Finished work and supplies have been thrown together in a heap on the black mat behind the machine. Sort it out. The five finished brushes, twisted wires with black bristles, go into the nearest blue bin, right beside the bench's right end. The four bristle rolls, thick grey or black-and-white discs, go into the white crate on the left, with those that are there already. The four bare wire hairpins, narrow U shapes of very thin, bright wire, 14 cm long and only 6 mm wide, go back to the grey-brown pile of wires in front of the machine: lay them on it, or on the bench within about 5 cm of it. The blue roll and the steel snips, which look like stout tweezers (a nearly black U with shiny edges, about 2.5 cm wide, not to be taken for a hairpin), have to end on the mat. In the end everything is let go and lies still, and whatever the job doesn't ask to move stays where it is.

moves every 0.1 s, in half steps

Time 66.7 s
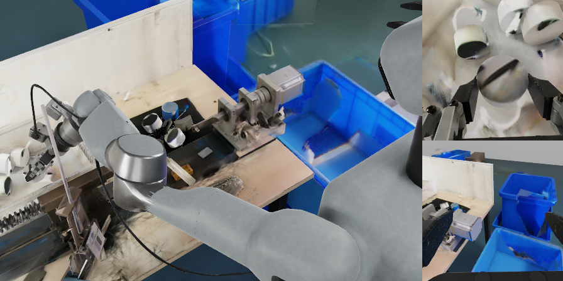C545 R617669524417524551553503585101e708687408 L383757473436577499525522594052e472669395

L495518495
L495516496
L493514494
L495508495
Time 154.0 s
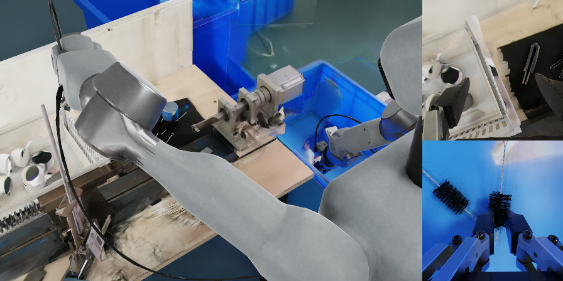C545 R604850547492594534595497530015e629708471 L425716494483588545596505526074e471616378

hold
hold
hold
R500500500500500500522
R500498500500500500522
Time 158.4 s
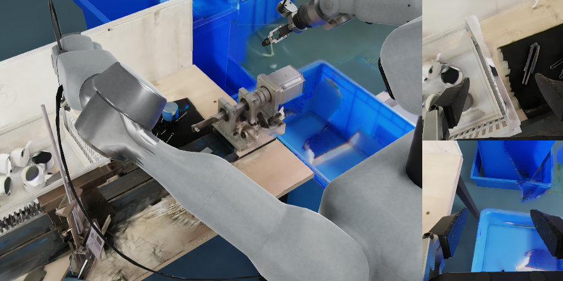C545 R547722576452573548576507565074e650644484 L425716494483588545596505526074e471616378

R285472473506514531500e394542530
R282490447497520534500e385556524
R290512418484526535500e379570516
R313540389470532531500e379582503
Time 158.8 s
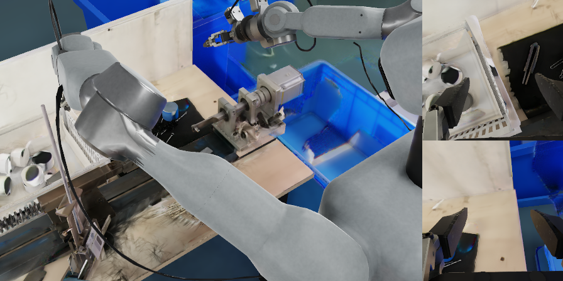C545 R504721563445563555582529549074e626655488 L425716494483588545596505526074e471616378

R339564363457536527500e382588492
R369586340446536520500e391590480
R401596327442534513500e404588471
R427594324443528505500e421580465
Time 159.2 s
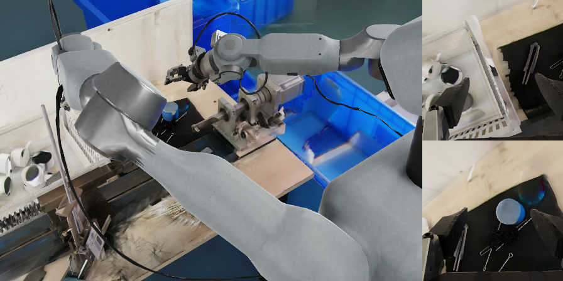C545 R479737530450575542586551511074e605672484 L425716494483588545596505526074e471616378

R449582336446522499500e435568465
R467560368457516498500e452550470
R485536421475510499500e474530482
R497516472490504499500e491514493
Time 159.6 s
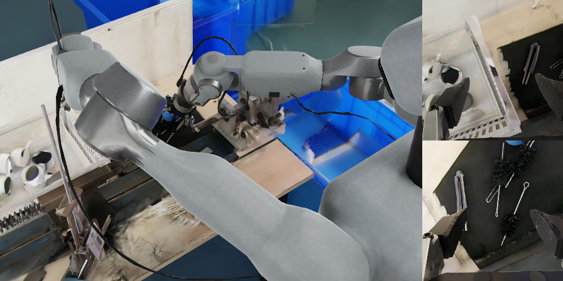C545 R472747507454584527586550490074e596681479 L425716494483588545596505526074e471616378

R502506494
hold
R501504498
R501504498
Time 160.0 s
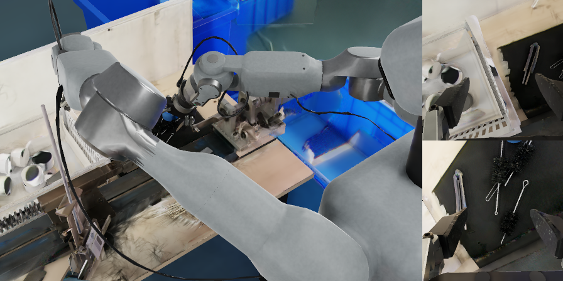C545 R472747507454585526586550489074e596681479 L425716494483588545596505526074e471616378

hold
hold
hold
hold
R492514506496502499460
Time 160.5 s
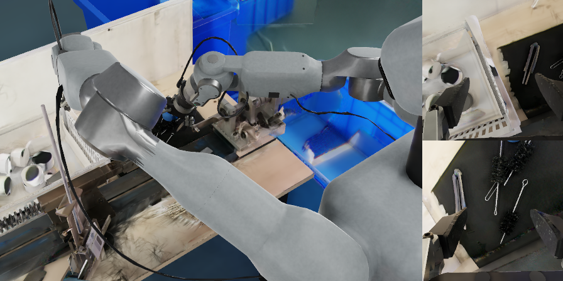C545 R472748507454585526586550489068e595682478 L425716494483588545596505526074e471616378

R482526512494504500460
R481532517492506500460
R484534518492506500476e469526477
R482534518496504501487e474530476
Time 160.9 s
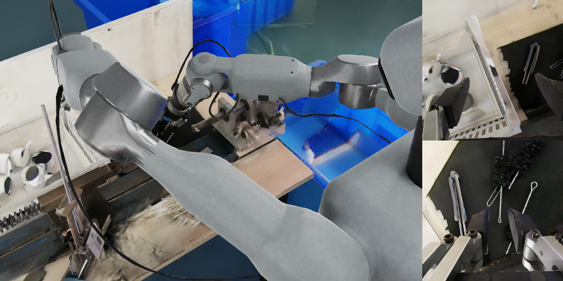C545 R468753509455586523586549485023e589684475 L425716494483588545596505526074e471616378

R487536509496502499495
R489530509
R490522512
R495520509
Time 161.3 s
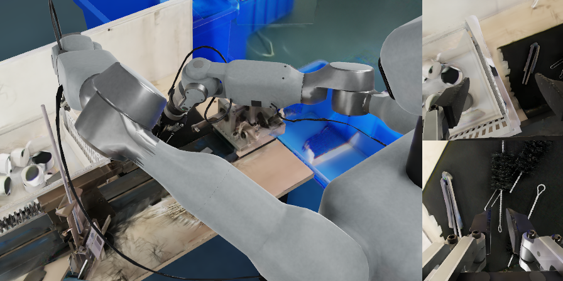C545 R466759510455587521586548483020e585687472 L425716494483588545596505526074e471616378

R496516507
R494514507
R494512507
R498512506502500501480
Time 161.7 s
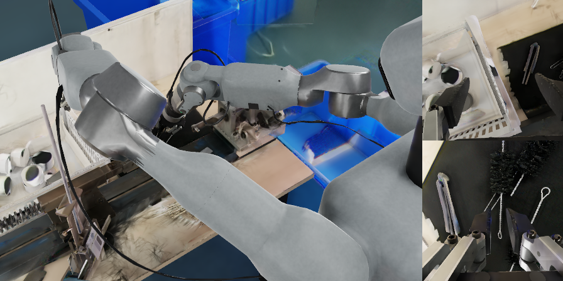C545 R464762511455587521586548483016e583687470 L425716494483588545596505526074e471616378

R499514504502500501480e500514494
R501510502502500501489
R500504500
hold
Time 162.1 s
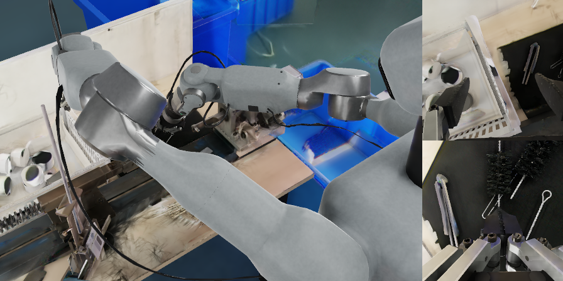C545 R464763511455586522586549484002e583689470 L425716494483588545596505526074e471616378

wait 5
R502486499
R502468499
R499446502
R496428507
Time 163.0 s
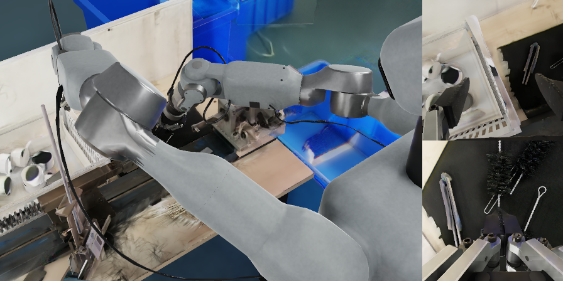C545 R465757511456587522586548484002e585687471 L425716494483588545596505526074e471616378

R508418515
R519414522
R527410529
R530410527
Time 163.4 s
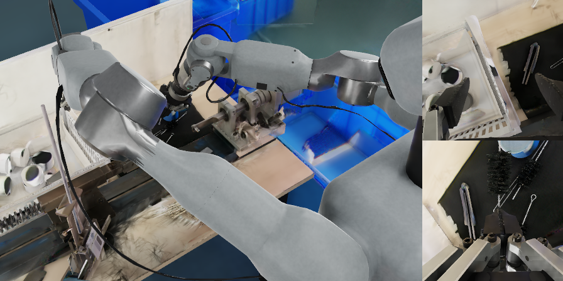C545 R471743515456587522586548483002e589682476 L425716494483588545596505526074e471616378

R516442517
R500472506
R495492496
R496494499
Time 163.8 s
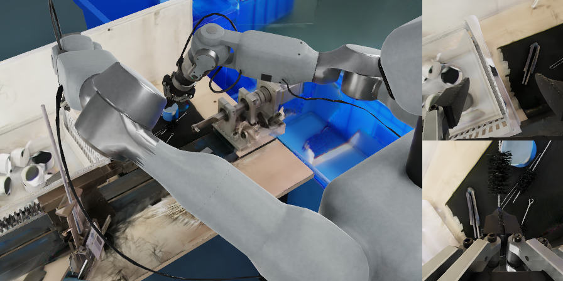C545 R472738516455587522586549484002e592680478 L425716494483588545596505526074e471616378

R496494499
R498496499
hold
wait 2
R524500517
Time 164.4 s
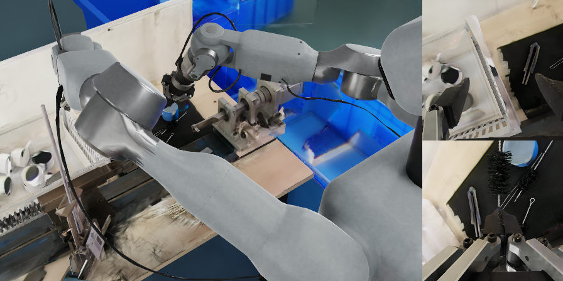C545 R472737516455586522586549484002e593680478 L425716494483588545596505526074e471616378

R549500533
R564504547
R561508540
R556510537
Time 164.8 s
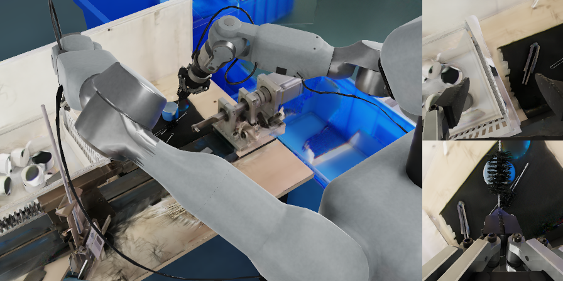C545 R484737524455587523586549484002e602680481 L425716494483588545596505526074e471616378

R555510541e543522504
R555510542e539524503
R556512543
R557510547
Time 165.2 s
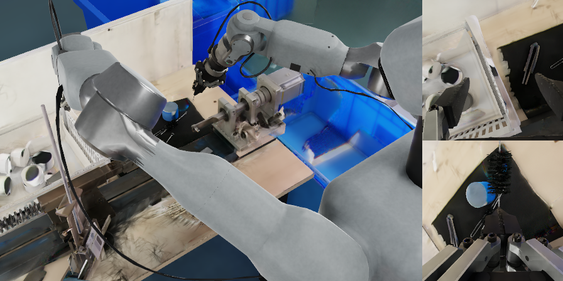C545 R495739533455587522586549484002e610683482 L425716494483588545596505526074e471616378

R555510549
R553510548
R556512551
R556512551e528516497
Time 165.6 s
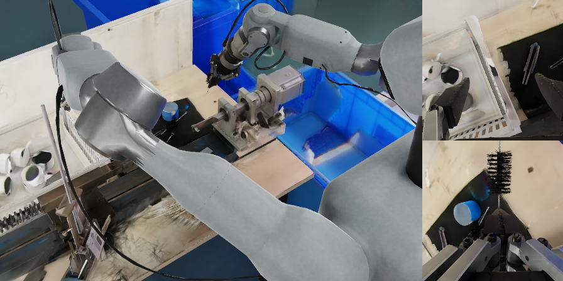C545 R505740542455586522586549485002e617683484 L425716494483588545596505526074e471616378

R557514549e524516496
R557516547
R560516552
R559516550
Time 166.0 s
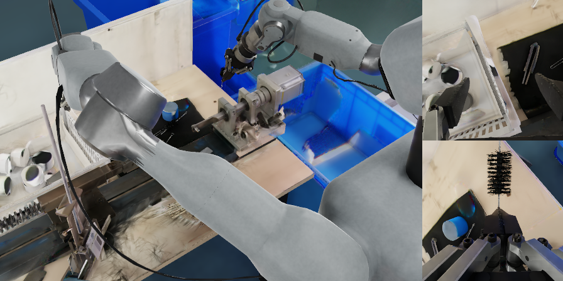C545 R516742552455586522586549485002e622684484 L425716494483588545596505526074e471616378

R559520548
R562524547
R562526545
R563528541
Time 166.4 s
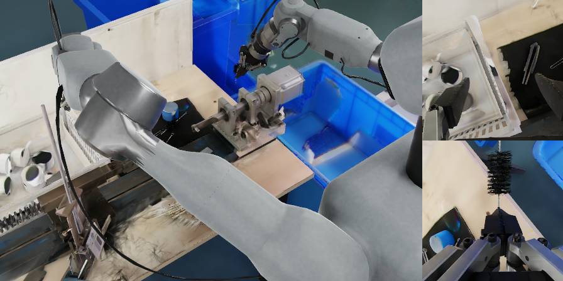C545 R527746560455586522586549485002e627684484 L425716494483588545596505526074e471616378

R564530539
R565534535
R566538531
R565542527
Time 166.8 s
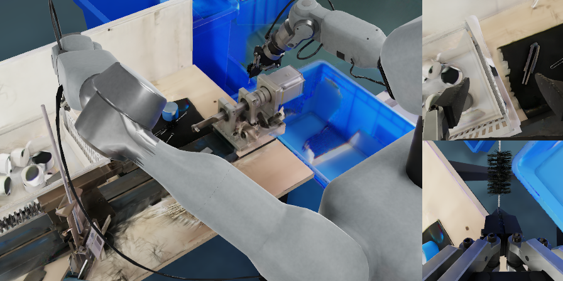C545 R538752566454586522586549485002e632685483 L425716494483588545596505526074e471616378

R566546523
R565548519500498492499
R565550514503494488499
R559548511505492489499e520488502
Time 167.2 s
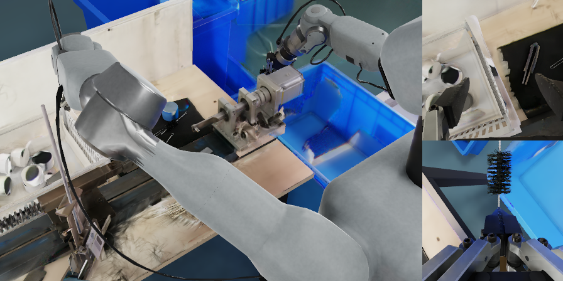C545 R549761569457588522588546488002e636685483 L425716494483588545596505526074e471616378

R564552508503494488499e522486502
R565552506504494487499
R559550504504492487499
R556554499504492487499
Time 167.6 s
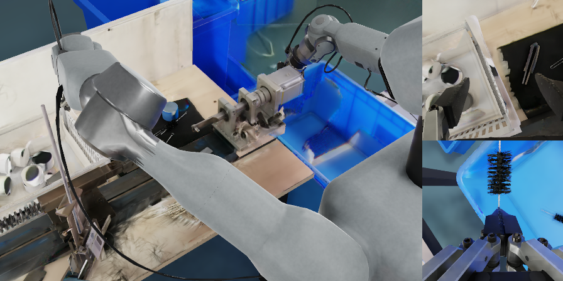C545 R560770570464590523592538495002e639684483 L425716494483588545596505526074e471616378

R559558498503492488499
R558558494503492488499e521490500
R558558492504494487499e520488502
R558554492506492487499
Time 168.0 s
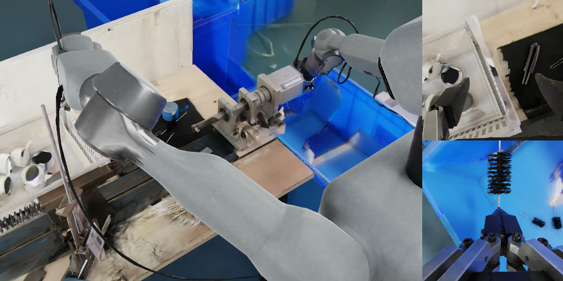C545 R571781569470592524595531502002e642684482 L425716494483588545596505526074e471616378

R548552491505492489499
R552560486503492488499
R548560484503492488499
R552558484504492487499e508494500
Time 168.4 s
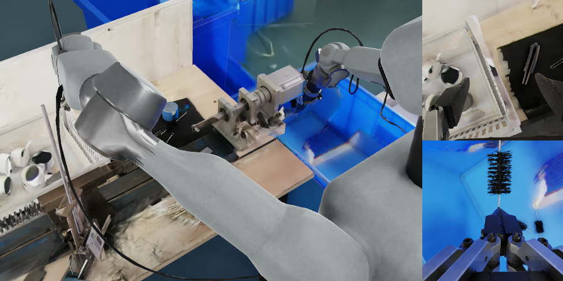C545 R579792567476594525597523508002e645686481 L425716494483588545596505526074e471616378

R549558483503492488499e506492502
R551556483504492487499
R550556485506492487499
R547560480503492488499
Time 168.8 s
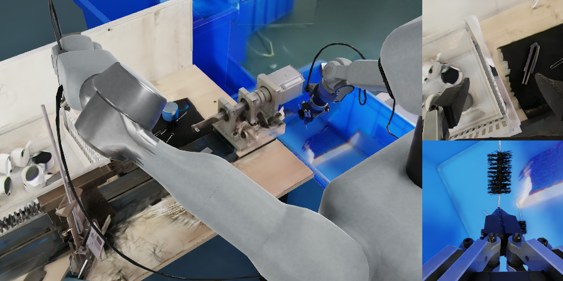C545 R588803564482595527598514515002e646686481 L425716494483588545596505526074e471616378

R546560476503492488499
R545558480503492488499e498506499
R544560475503490488499e494506500
R545558480504490487499
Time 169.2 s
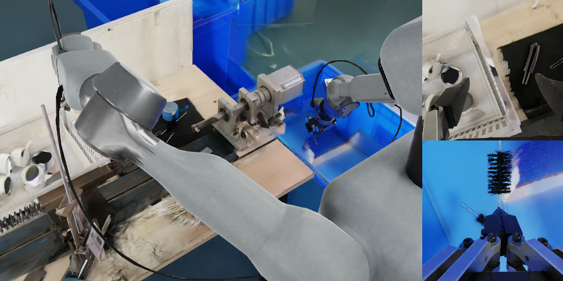C545 R596815560488595529597506522002e646688480 L425716494483588545596505526074e471616378

R541558478504492487499
R540562476503492488499
R541562474503492488499
R544562477503492488499
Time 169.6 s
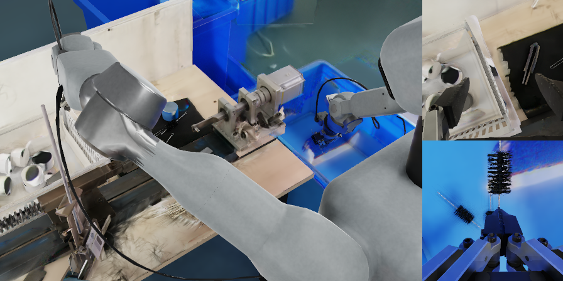C545 R604826555494595531596497527002e644693478 L425716494483588545596505526074e471616378

R541562474503490488499
R542562477506492487499
R543562475504492487499
R526538482502494492499
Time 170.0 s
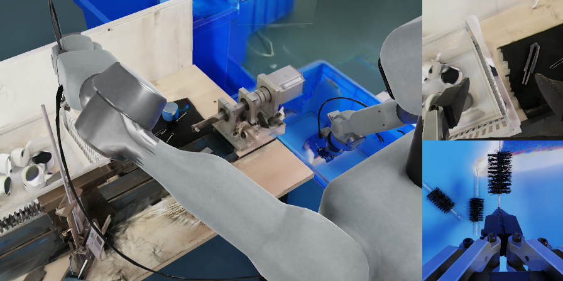C545 R610838551499594534594489533002e641699476 L425716494483588545596505526074e471616378

R524532488
R524536490501498496499
R528540483500498494499e482522489
R515524490
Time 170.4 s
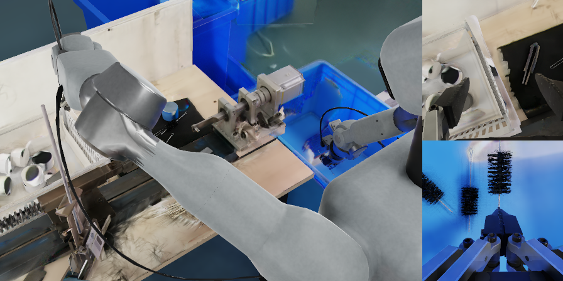C545 R613844548501594534593487534002e639703474 L425716494483588545596505526074e471616378

R516518496
R513520497
R512524493
R512520495
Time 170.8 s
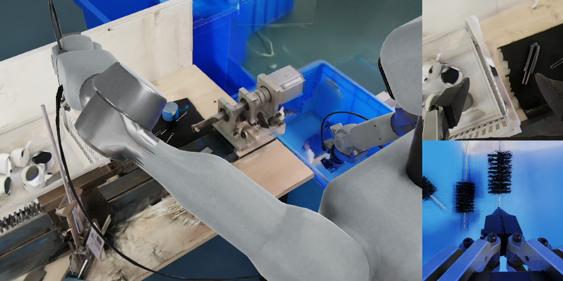C545 R615847547501594534593486534002e637705472 L425716494483588545596505526074e471616378

R511516497
R511514497
R509516496
R510516494
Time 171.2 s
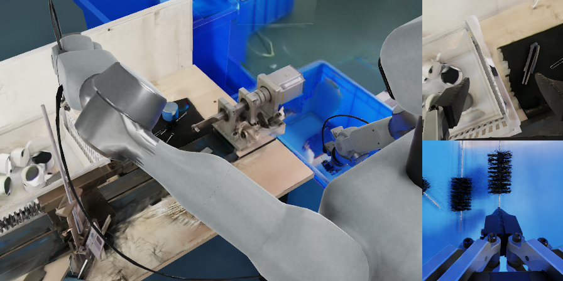C545 R616850547501594534593486534002e635708471 L425716494483588545596505526074e471616378

R507510496
R509504498
R504502501
R504502499
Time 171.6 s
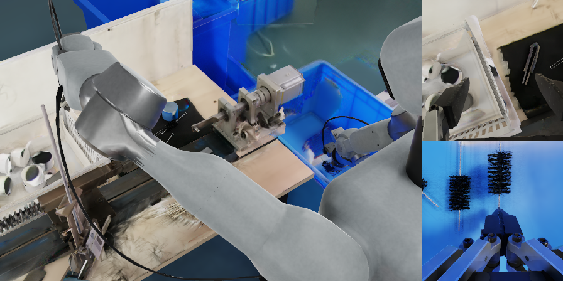C545 R616851547501594534593486534002e634709470 L425716494483588545596505526074e471616378

R504502499
R505502497
R504502499
hold
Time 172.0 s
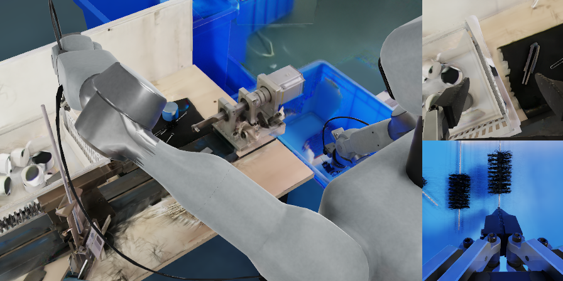C545 R616851547501594534593486534002e634709470 L425716494483588545596505526074e471616378

hold
hold
hold
R500498500500500500535
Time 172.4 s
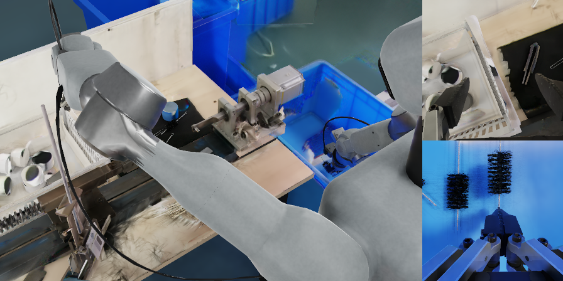C545 R617851547501594534593486534005e635709470 L425716494483588545596505526074e471616378

R500498500500500500535
R500490500500500500527
R499484502502500501509
R495438505
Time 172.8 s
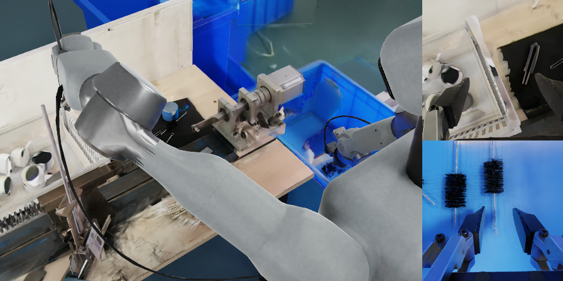C545 R618848546502594535593485534035e638705472 L425716494483588545596505526074e471616378

R489400501
R468382510500496506500
R446388506500490508500
R442390513501488511508
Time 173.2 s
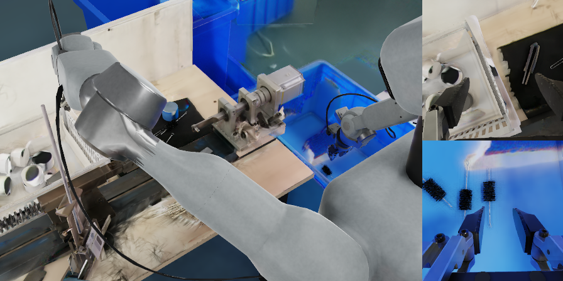C545 R614826549499593536592487537036e653688478 L425716494483588545596505526074e471616378

R445390520503488511508
R447390525504488509509
R443390523504488509505
R445388526506488510507
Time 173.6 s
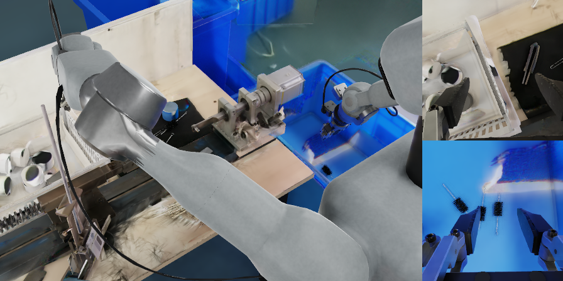C545 R605805554490592538589491544046e660676479 L425716494483588545596505526074e471616378

R447390527506488510505
R447390527503488511508
R447388527503488511506
R450386530506490510507e512448503
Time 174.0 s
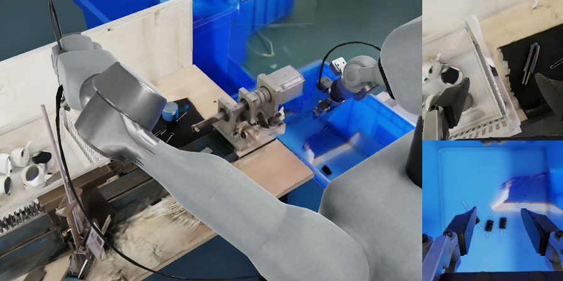C545 R596783559481590539586496551054e665668478 L425716494483588545596505526074e471616378

R448388529506490510505e505448504
R449390525504488509507
R453390526506488508505
R453388528506490510507
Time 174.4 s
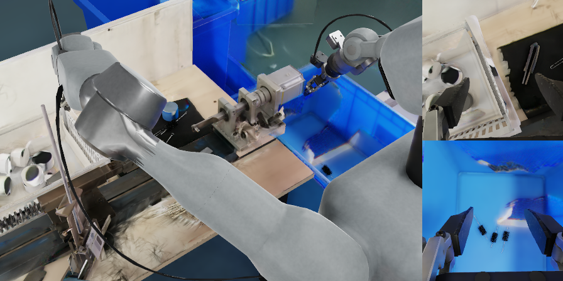C545 R587762565473588539581499558062e666659479 L425716494483588545596505526074e471616378

R449388527506488510506
R454386531506490510508e490448506
R456386531506490510505e486442506
R457386534506488508507
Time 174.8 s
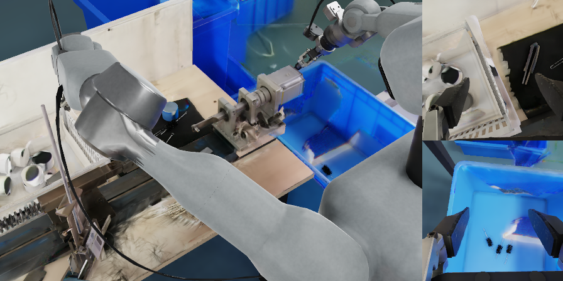C545 R577740570463584539576503565070e665650479 L425716494483588545596505526074e471616378

R456390531504490507505
R474432520503496505500
R493474509
R504502499
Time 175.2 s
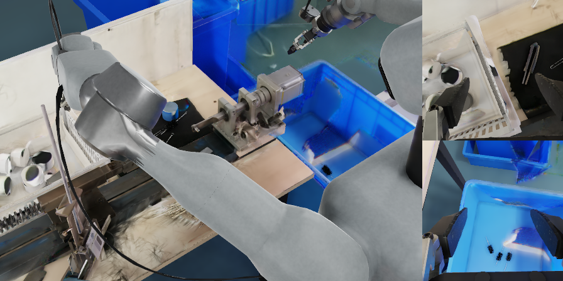C545 R572729573460583539574503568074e662646480 L425716494483588545596505526074e471616378

hold
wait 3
R491494504502500501500e498500501
R461482514507502506500e483502508
R420468525511504512500e462506516
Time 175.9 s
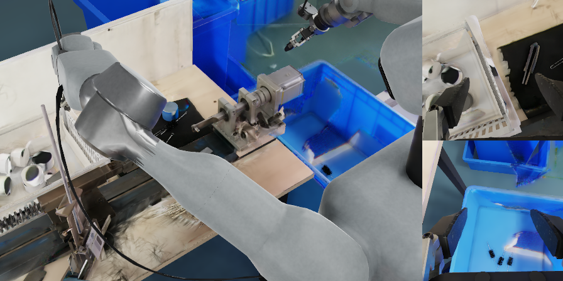C545 R568726575458580542575504566074e660646481 L425716494483588545596505526074e471616378

R382456527514508516500e443512523
R354448525513512520500e426520527
R334448515509516526500e411528529
R323454502504522530500e401536526
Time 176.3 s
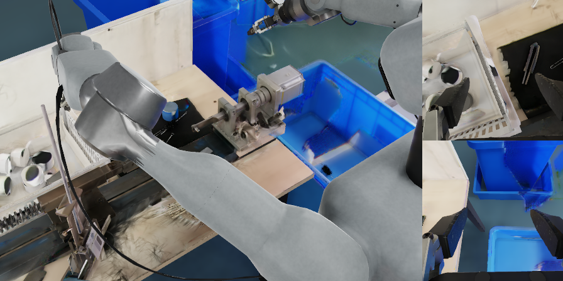C545 R537716580452569554581511558074e644650486 L425716494483588545596505526074e471616378

R327472480496526530500e393546520
R333496457485532531500e388556512
R349526432473536530500e387564503
R365556404460536524500e388570493
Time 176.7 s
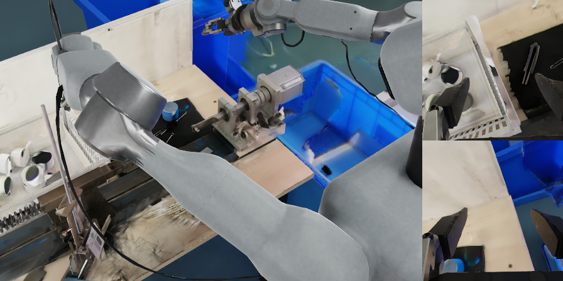C545 R505717569452566557588536533074e622661488 L425716494483588545596505526074e471616378

R385580376449538519500e391574482
R403596350442536513500e399574474
R420604328436530505500e408572466
R437598320435526500500e419566463
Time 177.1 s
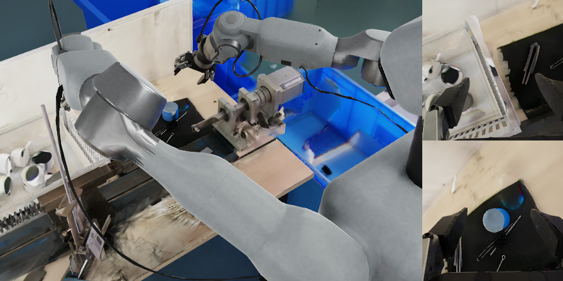C545 R486735537459584536588547492074e602675482 L425716494483588545596505526074e471616378

R450582324440520498500e434558463
R466566341447514495500e448548464
R477544375460510495500e462534473
R488524426476506495500e478520483
